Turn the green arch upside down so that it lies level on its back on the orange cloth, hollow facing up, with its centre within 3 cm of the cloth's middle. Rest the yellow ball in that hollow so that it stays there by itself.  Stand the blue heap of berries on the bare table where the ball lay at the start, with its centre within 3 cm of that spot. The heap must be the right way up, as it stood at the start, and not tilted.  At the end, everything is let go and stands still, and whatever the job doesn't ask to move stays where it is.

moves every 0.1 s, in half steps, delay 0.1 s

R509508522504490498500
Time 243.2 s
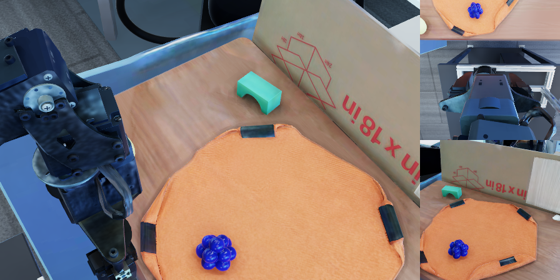C551 R478588298502600502448499586056

R519510542505480493500
R534520575510460488500
R540528596515444486500
R543534606515438486500
R544536608516440487500
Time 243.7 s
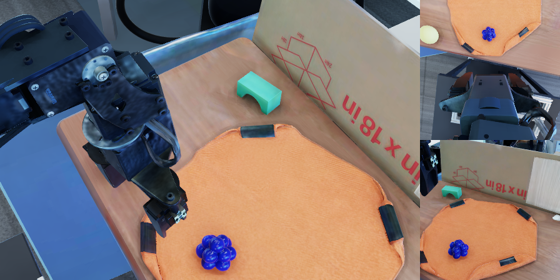C551 R487592312511599512428500569056

R547536609520442490500
R550536607521444489500
R551540604520448492500
R549544603520448494500
R556546600521450496500
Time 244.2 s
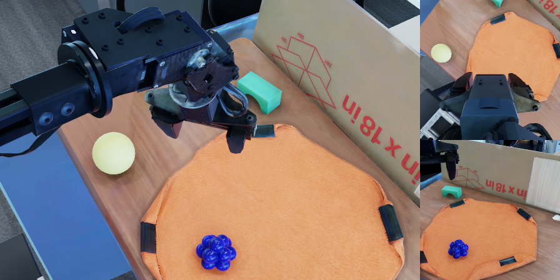C551 R500604340507593536402500520056

R559550593520452499500
R556554592520452503500
R554558592521450505500
R552562592520450508500
R554566592519452511500
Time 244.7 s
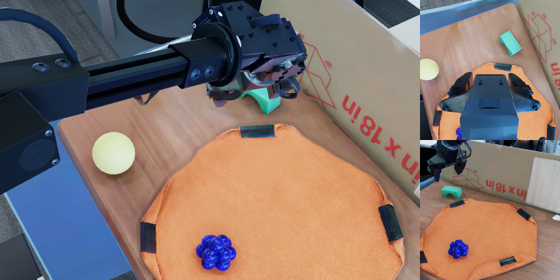C551 R510614363487585552403501475056

R542570595520448512500
R534574597518446513500
R524572582514452513500
R517570568513460511500
R506556542509474509500
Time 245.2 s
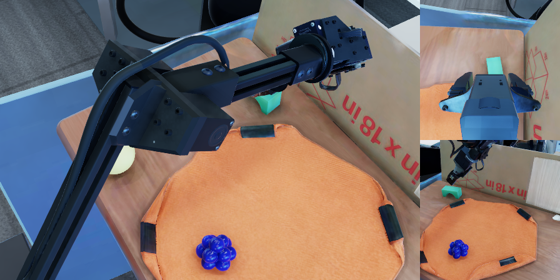C551 R520629383458574552422500437056

R498540526505484506500
R493516513504492503500
R496496509
R498490505
R501488506
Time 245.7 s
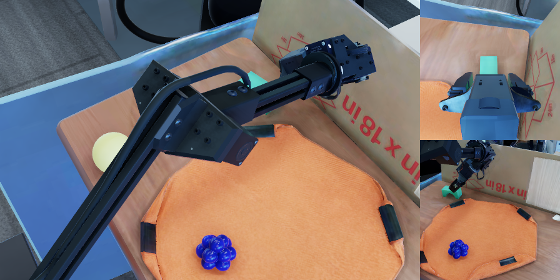C551 R520637387450571550429499430056

R501488506
R501488506
R500490504
R500492504
R500490504
R500490504
R500490504
R500492504
R499494503
R501494502
R499494503
R499494503
R499494503
R495510503
R490528503
R492530506
R488534508
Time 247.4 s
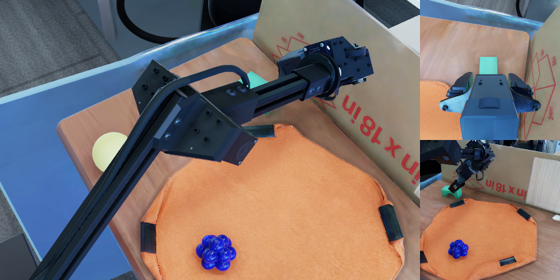C551 R519638388450570551430501429056

R492526506
R494518505
R497508504499500498462
R501504502499502498462
R501500502501500497474
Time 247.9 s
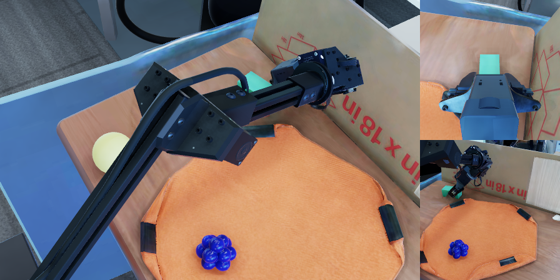C551 R518643389450570550430500429037

R501500502500500500489
R501500502500500500489
R501500502499500498489
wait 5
R498482496496502497490
R499464494491502496490
R502448479480506479490
R506442463469508462490
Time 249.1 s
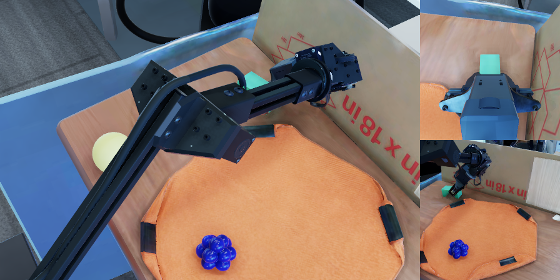C551 R518642388452574546428497430030

R505438448466510457490
R503444440465510457490
R499458433461510459490
R498464431461508459490
R498470431461508459490
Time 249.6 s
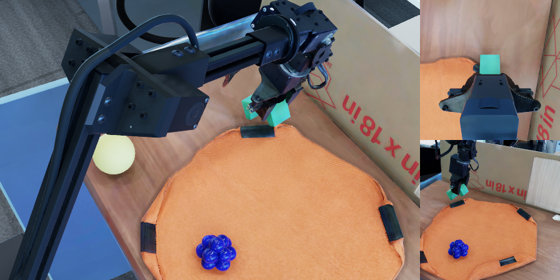C551 R518634372483597517421497438030

R500474430462508461490
R498478427457508464490
R496482423453510466490
R494486427454508467490
R494490427453508470490
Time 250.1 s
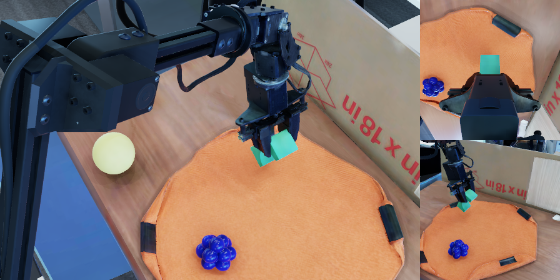C551 R519632351516595473415500447030

R496500426451510471490
R496510426450510472490
R496516444457506477490
R496520462467504483490
R499522480482502491490
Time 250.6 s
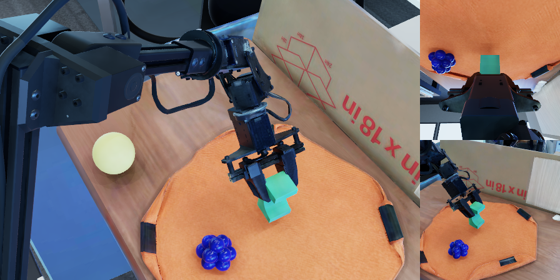C551 R518633337531575442411501454030

R500520496495500498490
R503508501
hold
hold
hold
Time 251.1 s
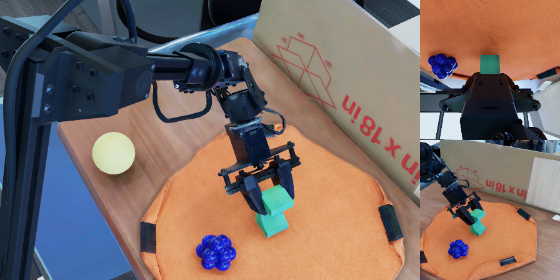C551 R517636335531571437411500455030

R503500496
hold
R502502499
R502508499498500496490
R502506499496500497527
R500504500498498501527
R500500500500500500520
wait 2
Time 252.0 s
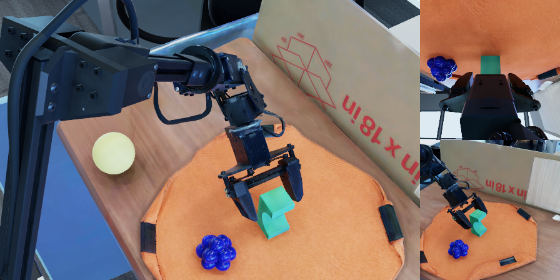C551 R518637335532570436411500455055

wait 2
R503496496512500505500
R504494494523502513500
R503494492538504521500
R504486494549506522500
R506484490552508523500
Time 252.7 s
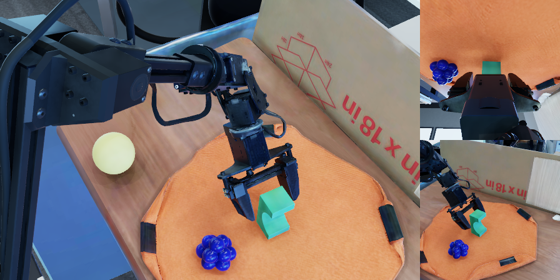C551 R517638337526583450412498452056

R507484492554508522500
R509488491552508523500
R509486491552508523500
R510490488552508523500
R510490488551508521500
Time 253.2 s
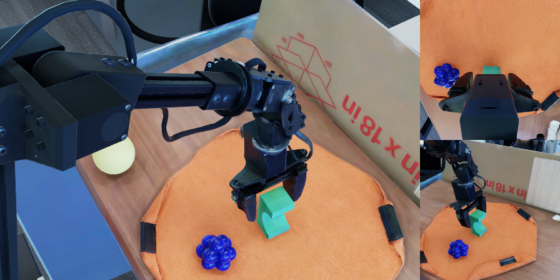C551 R516637337503600491413498451056

R507494487549508525500
R504498487548510527500
R506498486548510527500
R508500485548510527500
R510498488549508526500
